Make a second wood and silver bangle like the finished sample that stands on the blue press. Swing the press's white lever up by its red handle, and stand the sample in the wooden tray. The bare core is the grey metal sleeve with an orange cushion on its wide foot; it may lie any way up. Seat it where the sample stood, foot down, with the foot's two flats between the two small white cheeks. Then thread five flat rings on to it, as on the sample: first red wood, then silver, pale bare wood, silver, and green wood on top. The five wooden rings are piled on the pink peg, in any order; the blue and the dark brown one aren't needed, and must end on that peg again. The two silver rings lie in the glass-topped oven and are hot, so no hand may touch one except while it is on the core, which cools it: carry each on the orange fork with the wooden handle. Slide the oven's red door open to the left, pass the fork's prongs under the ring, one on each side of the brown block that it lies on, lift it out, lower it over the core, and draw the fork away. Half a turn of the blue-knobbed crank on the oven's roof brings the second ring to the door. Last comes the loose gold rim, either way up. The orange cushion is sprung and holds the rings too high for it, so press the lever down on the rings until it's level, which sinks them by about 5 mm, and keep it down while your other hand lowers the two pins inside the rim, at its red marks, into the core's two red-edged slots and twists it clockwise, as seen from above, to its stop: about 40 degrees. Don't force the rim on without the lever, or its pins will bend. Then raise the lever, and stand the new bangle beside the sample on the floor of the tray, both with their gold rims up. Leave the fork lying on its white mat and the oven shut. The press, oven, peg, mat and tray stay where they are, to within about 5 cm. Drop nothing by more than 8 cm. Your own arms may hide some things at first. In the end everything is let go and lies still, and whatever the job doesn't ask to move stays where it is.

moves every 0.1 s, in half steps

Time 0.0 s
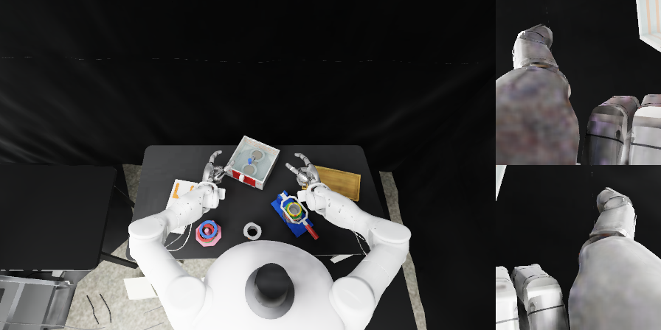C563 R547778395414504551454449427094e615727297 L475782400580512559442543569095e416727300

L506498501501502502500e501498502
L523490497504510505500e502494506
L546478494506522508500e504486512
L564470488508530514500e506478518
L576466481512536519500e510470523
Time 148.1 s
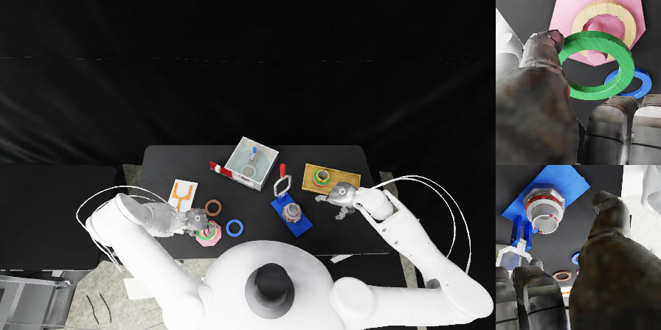C563 R581763338500600501566501425084e638701255 L450798326497599510593499538076e416675302

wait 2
L506500511501500502500e509498508
L525500536504500505500e531498527
L557504560503500508500e560500547
L595508570503500508500e587508559
L633512564e605516563
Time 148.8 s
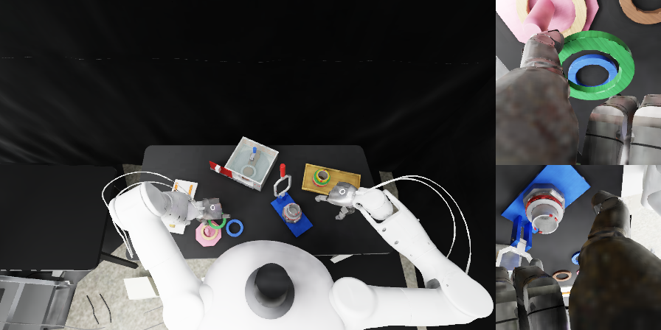C563 R581763338500600501566501425084e638701255 L466799339492599513592503539076e430676311

L661518544500502500500e618524557
L676522515496502495500e620530546
L669522490492502493500e606532532
L638518476494502495500e583528519
L584510478495502496500e550518509
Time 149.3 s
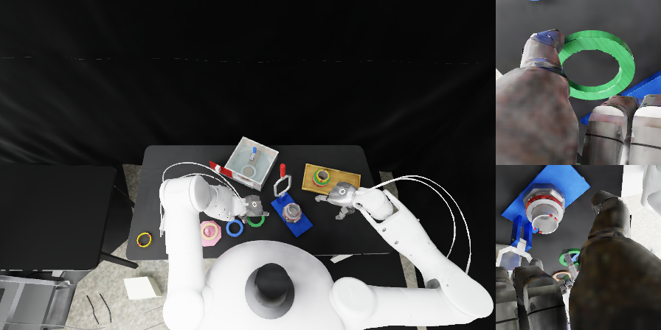C563 R581763338500600501566501425084e638701255 L507804341496600509593500538076e456683321

L530504489e520506502
L503502498
hold
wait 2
L502512499
L502524499
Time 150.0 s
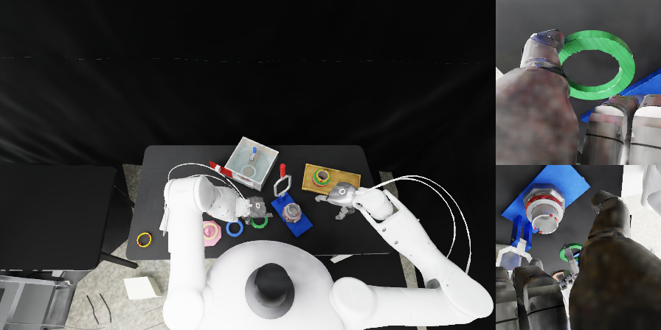C563 R581763338500600501566501425084e638701255 L509806340497600508593500538076e458685322

L500516500e475524504
L500516500e468528502
L497524500502500499500
L499516498
L500516500
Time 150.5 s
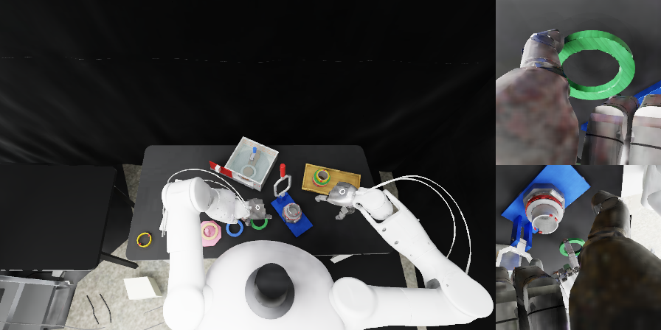C563 R581763338500600501566501425084e638701255 L509811340497600509593500537076e455691323

L500524500e481530502
L500516497e474526500
L497514500
L498518501
L500520500
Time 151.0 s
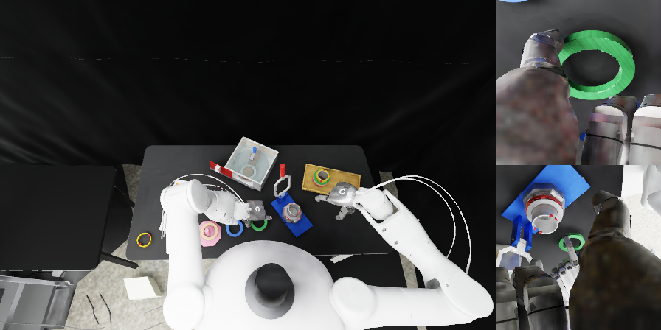C563 R581763338500600501566501425084e638701255 L509816340497600509593500537076e452697323

L502514499
L500510497e486518498
L500510500e483520498
L498508501500498500506
L500502500500500500507
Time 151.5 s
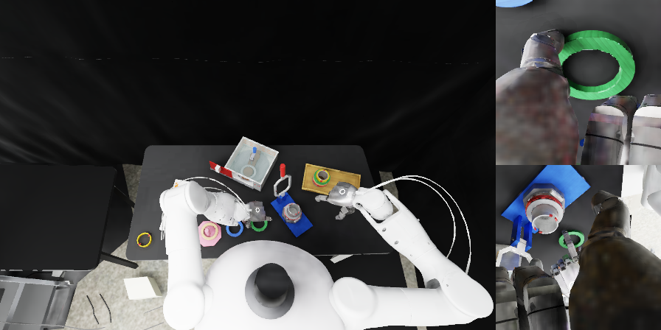C563 R581763338500600501566501425084e638701255 L510818340497600508593499537077e451701323

hold
hold
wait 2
L498500501500500500508
L500500500500500500508
hold
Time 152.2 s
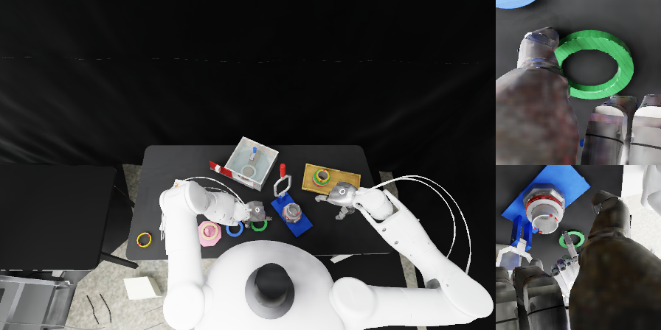C563 R581763338500600501566501425084e638701255 L509818340497600509593500537084e451700323

hold
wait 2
L500488500
L500476500
L500472503
L498472501
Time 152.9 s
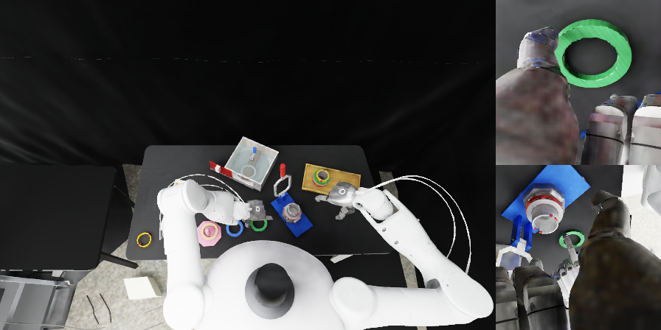C563 R581763338500600501566501425084e638701255 L510813340497600509593499537084e450697322

L498472501
L498484501
hold
hold
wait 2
L484498505501498502500e493494498
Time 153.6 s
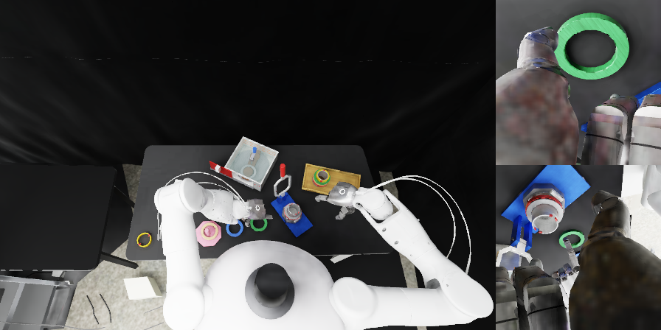C563 R581763338500600501566501425084e638701255 L509811340497600509593500537084e447693321

L439492517505492506500e471480492
L385484529507486512500e441464483
L343474529507478515500e417452468
L321464515507472512500e402444452
L323458494505470509500e393446434
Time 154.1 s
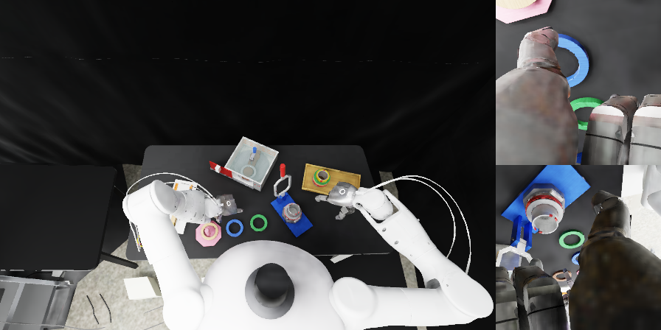C563 R581763338500600501566501425084e638701255 L471804344484598512584507554084e429683313

L343458468504468505500e392454420
L373464447502466499500e397466407
L412472436500468490500e408482404
L450480435501472484500e423496408
L480484442501478484500e440506420
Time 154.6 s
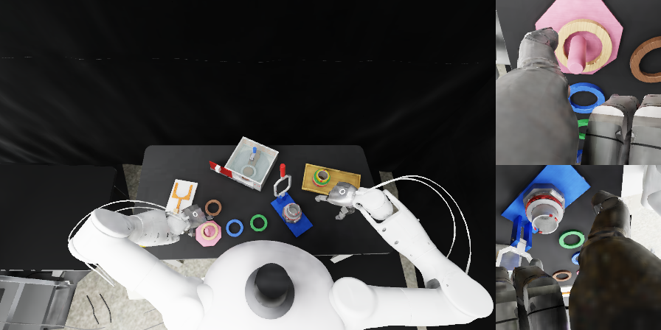C563 R581763338500600501566501425084e638701255 L445797328487599507566503575084e405676290

L500490457500484487500e459508441
L503494478501490492500e477508464
L501498492e492504486
hold
hold
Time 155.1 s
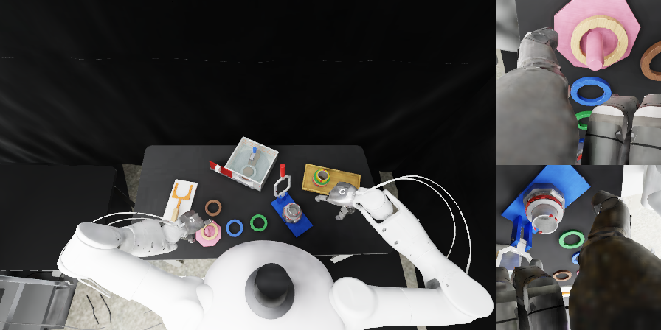C563 R581763338500600501566501425084e638701255 L445796323492599507561500579084e400678283

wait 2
L504510505
L508522507
L509526505
L509526505
L506526505
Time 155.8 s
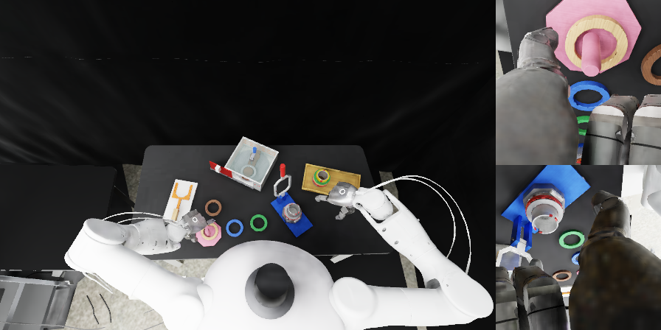C563 R581763338500600501566501425084e638701255 L447801325492599507561499579084e401683287

L505522504
L508520504
L511524507
L511526507
L509526505
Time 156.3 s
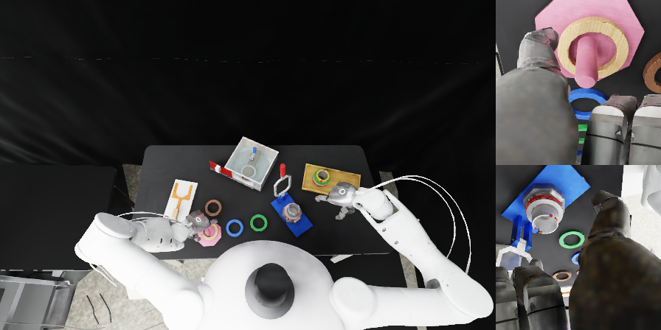C563 R581763338500600501566501425084e638701255 L450808327492599507561499579084e403688292

L508526507
L506520505
L506520501
L504526502
L504528502
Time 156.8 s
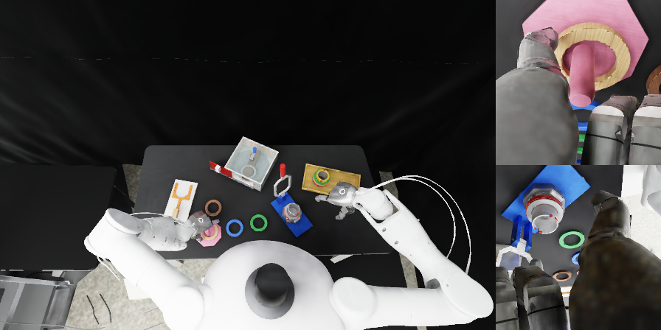C563 R581763338500600501566501425084e638701255 L451814328492599507561500579084e405693296

L503518500
L502510499e495514494
L501508502e494514492
L499506498500500500493
L500502500500502500493
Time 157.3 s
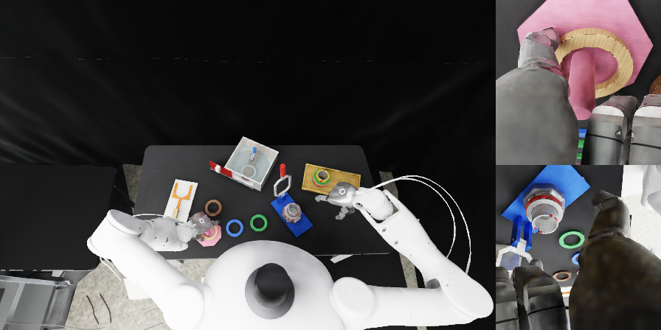C563 R581763338500600501566501425084e638701255 L451816328492599507562499579082e405696297

hold
hold
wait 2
L500500500500500500492
L500500500500500500492
hold
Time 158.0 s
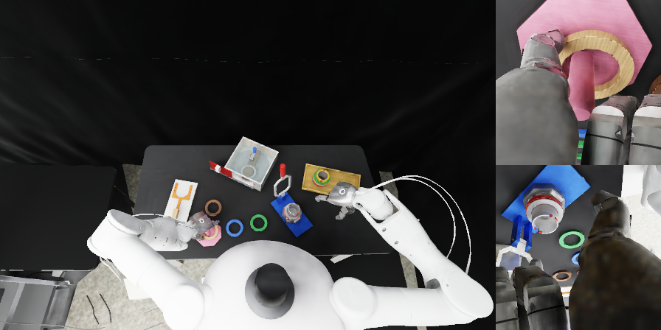C563 R581763338500600501566501425084e638701255 L451817328492599507562499579076e405696296

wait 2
L500488500
L500476500
L498472501
L498472501
L498474501
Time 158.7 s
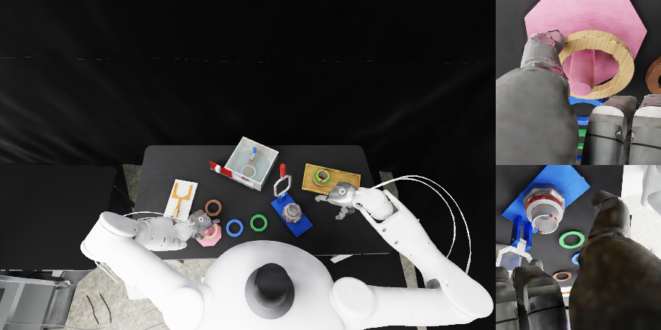C563 R581763338500600501566501425084e638701255 L451810328492599507562499578076e403692294

L498474501
L497480500
L498480501
L500476500
L500472500
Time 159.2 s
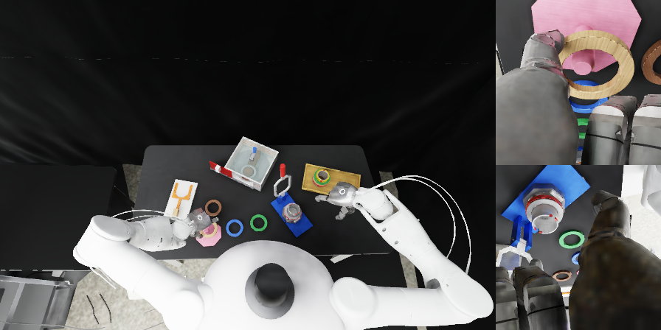C563 R581763338500600501566501425084e638701255 L451804328492599507562499578076e401687290

L498472501
L498472501
L500472500
L498482501
L498494501
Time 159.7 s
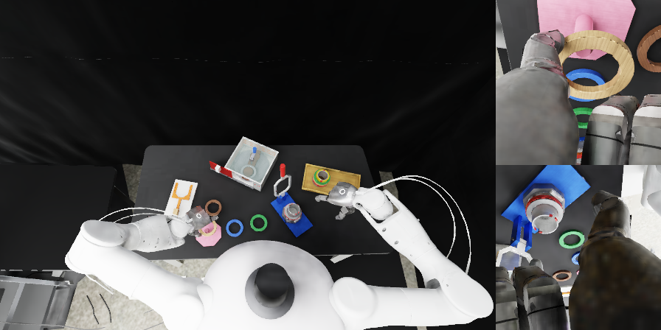C563 R581763338500600501566501425084e638701255 L451798328492599507562499578076e400683286

hold
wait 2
L502500506e504498505
L508498524502502506500e514496522
L524494547506508511500e530494545
L548494564509512511500e548494564
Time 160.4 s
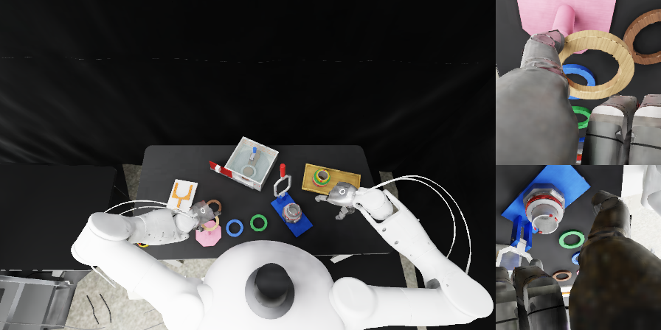C563 R581763338500600501566501425084e638701255 L455797336487599511565500576076e405683293

L578494571509514511500e563502578
L615496570509516508500e579510585
L654496558508518501500e593520587
L687496532505520496500e603532580
L710496503503520490500e610542569
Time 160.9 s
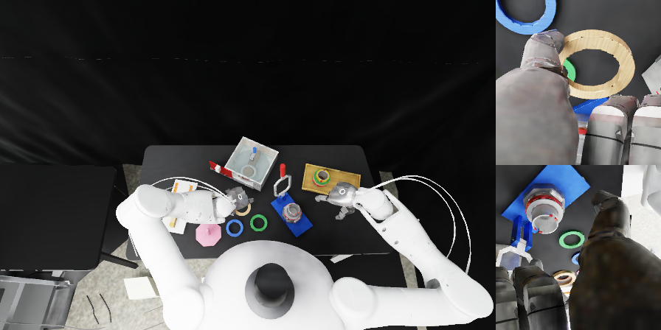C563 R581763338500600501566501425084e638701255 L495795351488597520576496565076e428688314

L722492472499518486500e613548557
L717486447494514482500e609552542
L695480432491512482500e598550528
L660478429491510485500e582542514
L620478439490506487500e562532508
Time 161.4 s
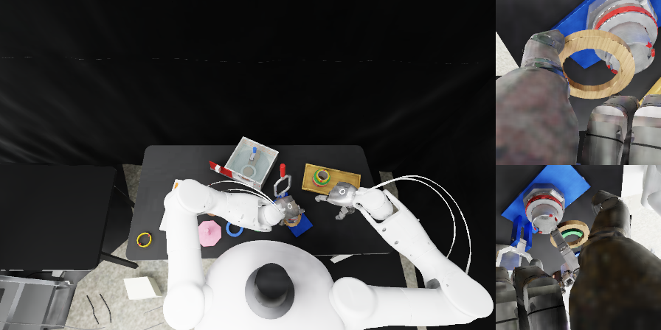C563 R581763338500600501566501425084e638701255 L546790336505599514581488557075e453699323

L569486462494504492500e535518503
L523496484e513506500
hold
hold
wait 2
L497502525499492506500e503504500
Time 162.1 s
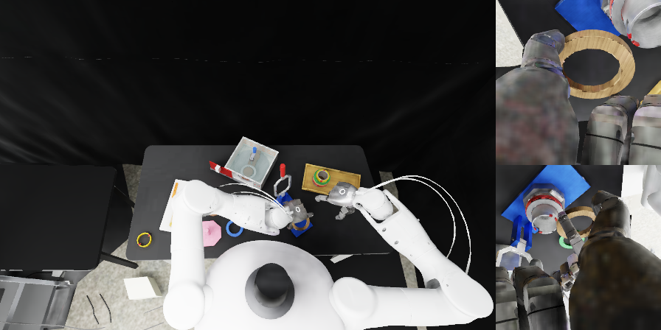C563 R581763338500600501566501425084e638701255 L552789334506599513581487558075e457702323

L487508574497474515500e508516501
L478512598492464522500e512524499
L480508572489472516500e510520500
L491502525495490506500e504508499
hold
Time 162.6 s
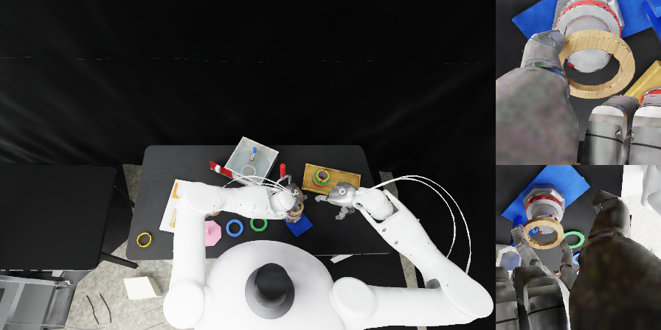C563 R581763338500600501566501425084e638701255 L548790350492599507568500573075e459706323

hold
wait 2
L500508497
L499514496
L499516496500500497500
L499514496
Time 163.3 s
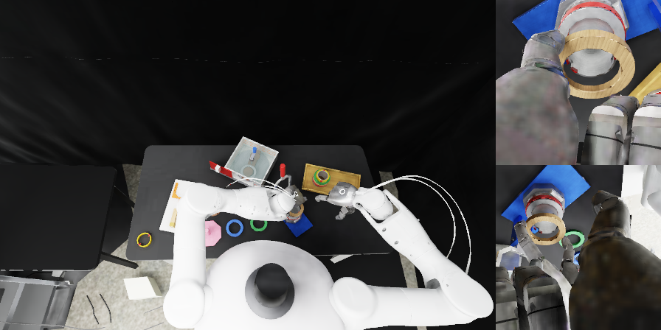C563 R581763338500600501566501425084e638701255 L548793349493600507569500573075e459707323

L496512498
L498510501e492524496
L498510501e492526496
L497512500
L498516501
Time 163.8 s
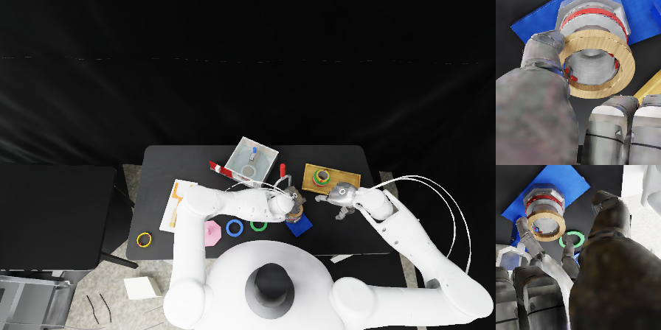C563 R581763338500600501566501425084e638701255 L548796349493600507568499573075e458712322

L500524500
L500528500
L500526500e499532493
L500520500e495530494
L497516500
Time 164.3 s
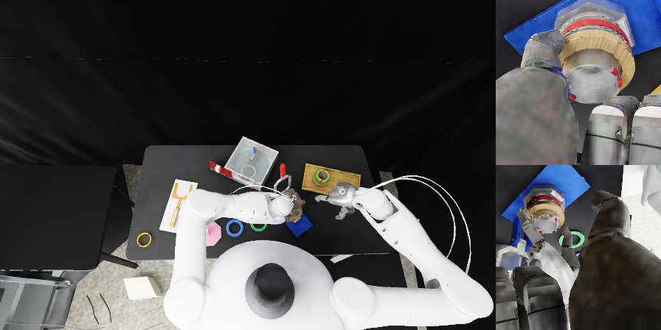C563 R581763338500600501566501425084e638701255 L548802349493600507568499573075e459717321

L498506501500500500508
L500502500500500500508
hold
hold
hold
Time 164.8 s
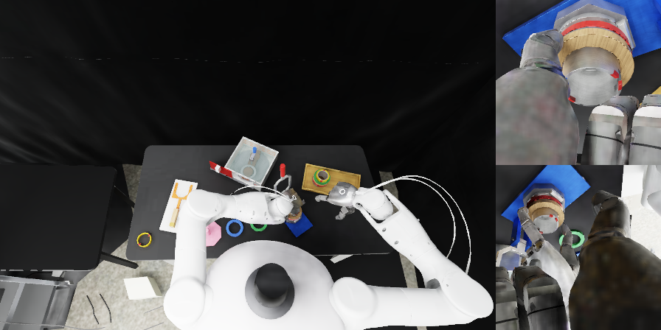C563 R581763338500600501566501425084e638701255 L548803349493600507568499573078e459717321

hold
L500500500500500500508
L500500500500500500508
hold
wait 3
L500488500
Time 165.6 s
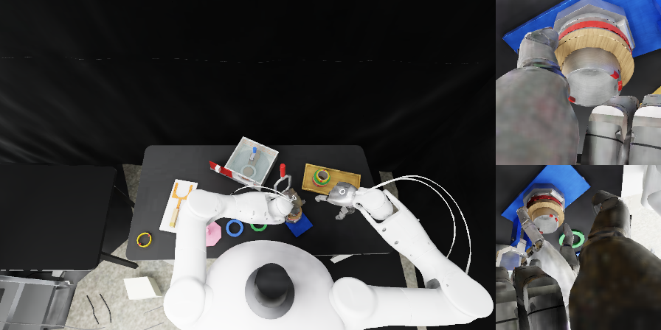C563 R581763338500600501566501425084e638701255 L548802349493600507569499573084e459717321

L500476500
L500472503
L498472501e484502499
L498472501e483504498
L497486502
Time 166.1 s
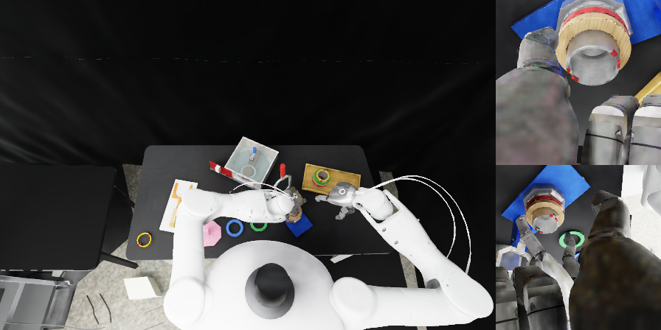C563 R581763338500600501566501425084e638701255 L548796348493600507569499573084e456716321

L497484500
L494476495
L492472496
L493472498
L496476498e486502498
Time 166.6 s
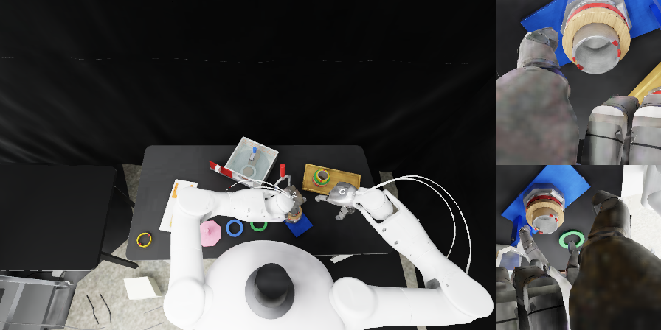C563 R581763338500600501566501425084e638701255 L547789347493600507569499573084e453713322

L492480493e482506496
L486482488
L484480489
L486480488
L486480488
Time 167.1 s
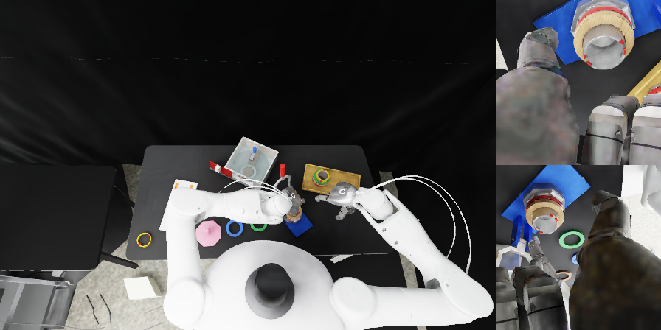C563 R581763338500600501566501425084e638701255 L544784344493600507569499573084e448712321

L491488495
L496496501
hold
hold
L497502500e500498500
L489508499494496499500e494494499
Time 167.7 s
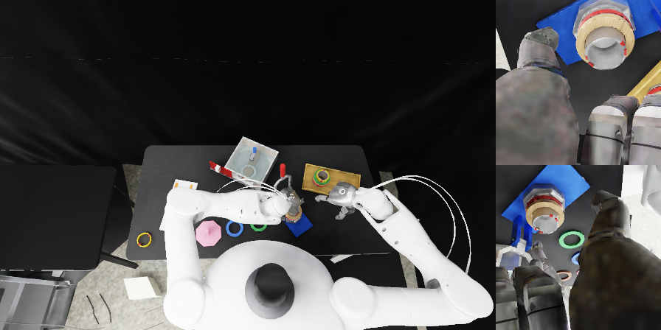C563 R581763338500600501566501425084e638701255 L542784343493600506568500573084e447711321

L476516496489492499500e487488500
L464524493484488499500e482482499
L451528492482482499500e478476497
L441530495479476496500e471472495
L430530501476470496500e467468493
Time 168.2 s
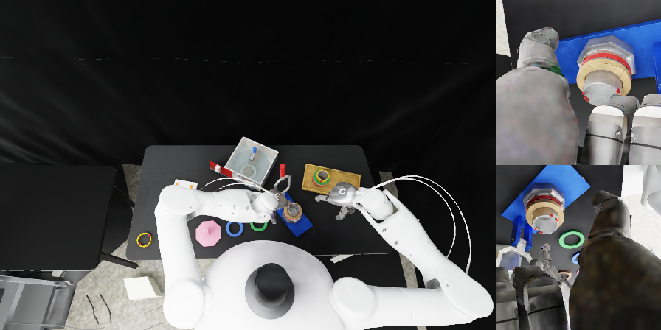C563 R581763338500600501566501425084e638701255 L529791341496599487555513583084e441705320

L420530504476464496500e464464490
L413526509478456494500e460462488
L404522517479448493500e458460485
L393518522481440492500e457458480
L385514529485434494500e457460478
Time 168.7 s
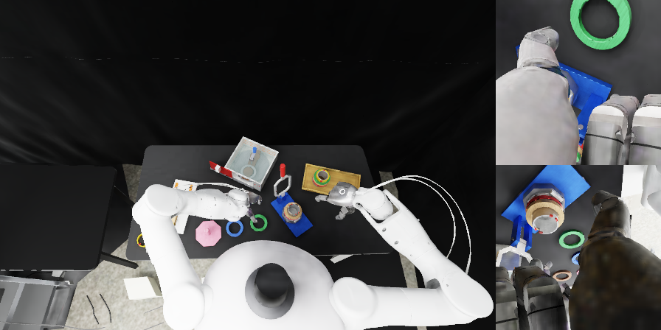C563 R581763338500600501566501425084e638701255 L503798344514594469511530595084e430695316

L378510532489430496500e456462473
L368508532492426496500e457462470
L361506533498422497500e458464469
L356502526500422500500e459468466
L353500516501426502500e460472465
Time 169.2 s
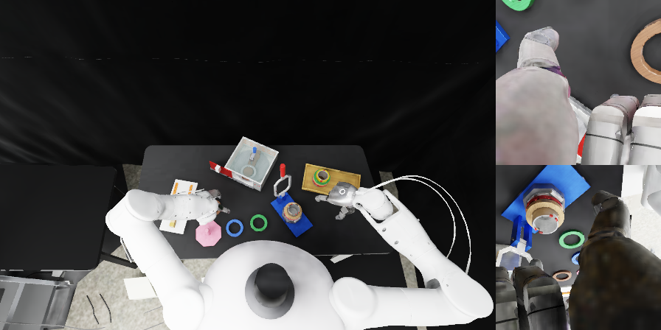C563 R581763338500600501566501425084e638701255 L465801351535592484446534577084e419686308

L354498505502428503500e465474464
L361498494504432505500e469478466
L369498485503438508500e473482468
L384496479503444508500e475486471
L404496474503452508500e480490475
